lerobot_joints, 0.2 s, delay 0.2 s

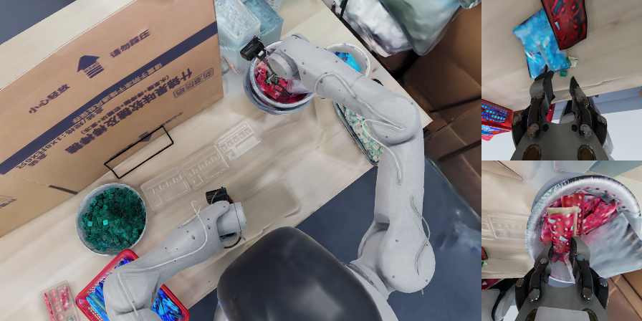R joints 20 -47 -33 -59 13 4 58, 580 -409 214, 27 -7 -96, 17 -98 12, 29. L joints 8 -85 25 -87 -31 54 -36, 289 -19 39, -1 0 -100, -36 -93 1, 28. Camera 191 10 1306, 20 -15 -97, -59 -80 0
{"right_j1.pos": 19.9, "right_j2.pos": -46.8, "right_j3.pos": -33.4, "right_j4.pos": -58.8, "right_j5.pos": 13.4, "right_j6.pos": 3.6, "right_j7.pos": 58.3, "right_grip.pos": 24, "left_j1.pos": 8.3, "left_j2.pos": -84.6, "left_j3.pos": 24.8, "left_j4.pos": -86.5, "left_j5.pos": -31.0, "left_j6.pos": 53.8, "left_j7.pos": -35.8, "left_grip.pos": 23}

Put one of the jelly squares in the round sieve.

{"right_j1.pos": 19.2, "right_j2.pos": -46.8, "right_j3.pos": -33.7, "right_j4.pos": -58.7, "right_j5.pos": 13.4, "right_j6.pos": 3.5, "right_j7.pos": 58.2, "right_grip.pos": 0, "left_j1.pos": 8.2, "left_j2.pos": -84.9, "left_j3.pos": 25.1, "left_j4.pos": -86.4, "left_j5.pos": -31.0, "left_j6.pos": 53.8, "left_j7.pos": -35.7, "left_grip.pos": 24}
